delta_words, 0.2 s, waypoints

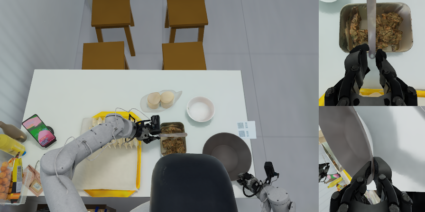R 380 1297 224, -37 73 57, 41 68 -60, 2. L -10 1245 403, 76 64 4, 5 0 -100, 12. Camera 1342, 0 91 41, 100 0 0

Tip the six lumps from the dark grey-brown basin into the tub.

R down 1 near 1 tipaway 0 close 2 L up 1 away 1 tipaway 0 close 12
